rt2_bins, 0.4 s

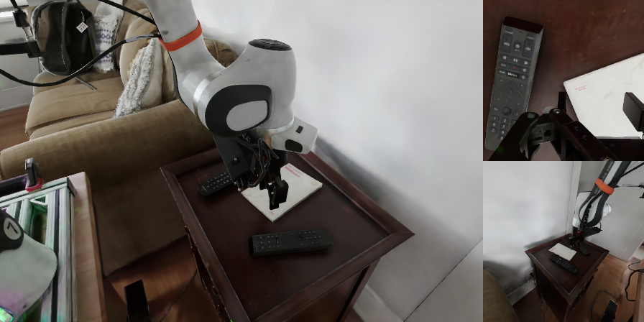R 497 -8 63, 2 -2 -100, 17 99 -1, 63. Camera 258 -366 530, 33 69 -64, 89 -45 -3

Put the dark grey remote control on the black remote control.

0 131 94 130 128 128 108 72
